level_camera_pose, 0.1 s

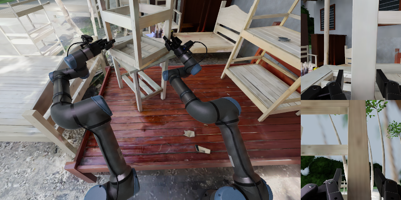R 103 338 911, -63 -53 57, 67 0 74, 51. L -275 347 899, 66 -12 74, 74 -3 -67, 51. Camera 952, -2 73 69, 100 3 0
R526584478437447557567500574051 L431587475566488574574497433051

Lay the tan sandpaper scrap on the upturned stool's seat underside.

R527585477437447557567500574088 L430587474566488574574497433088
